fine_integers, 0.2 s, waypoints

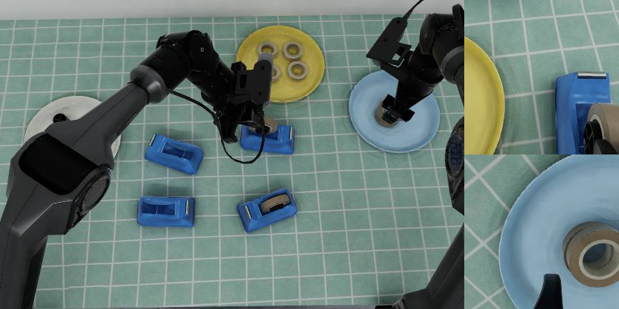R 398 -347 76, 4 0 -100, 79 -61 3, 72. L 359 -74 90, -8 -58 -81, -99 15 -1, 12. Camera -1 0 858, 35 -3 -93, -3 -100 3
39782,-34725,7562,28019,13808,549,7186,35857,-7411,8992,17084,-19889,5617,1184

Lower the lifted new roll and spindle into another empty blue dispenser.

39785,-34743,7548,28012,13817,547,7192,35944,-7424,8282,17165,-19866,5628,0
